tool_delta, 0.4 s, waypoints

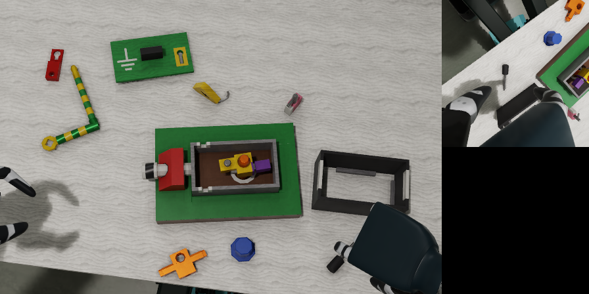R 182 800 118, -18 98 11, -73 -21 65, 53, tips -5 55 202, 1 121 199, -12 80 139, -35 88 135, -57 99 133. L -264 783 188, 88 44 -18, -2 41 91, 46, tips -16 73 180, -7 171 173, 5 111 123, 28 117 119, 51 127 115. Camera 1006, 0 94 33, 100 0 0

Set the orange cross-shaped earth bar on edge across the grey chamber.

R530527522506477454496t500500500i500500500 L500500500500500501506t500501500i500500500
